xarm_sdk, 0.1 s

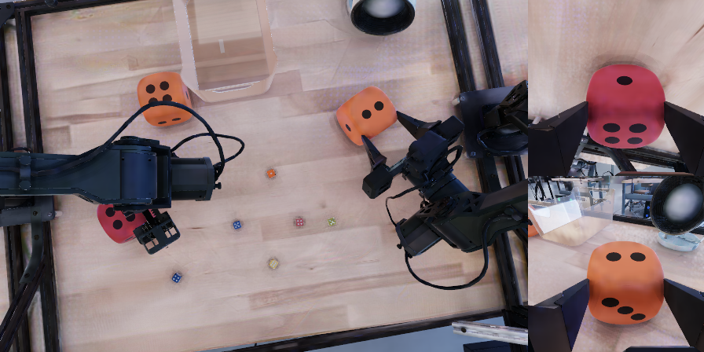R 11 -226 71, 84 41 -35, 44 -90 0, 70. L -61 222 80, -13 32 -94, -91 -41 -1, 69. Camera -97 -2 703, 9 0 -100, -14 -99 -1
right.set_servo_cartesian([10.7, -225.6, 71.2, -180.0, -69.5, 26.2])
right.set_gripper_position(743)
left.set_servo_cartesian([-61.3, 222.4, 80.0, -179.4, 20.5, -65.7])
left.set_gripper_position(730)

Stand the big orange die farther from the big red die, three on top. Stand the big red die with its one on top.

right.set_servo_cartesian([10.1, -225.4, 71.2, -179.8, -69.6, 26.3])
right.set_gripper_position(301)
left.set_servo_cartesian([-61.1, 222.5, 80.2, -179.4, 20.6, -65.7])
left.set_gripper_position(295)
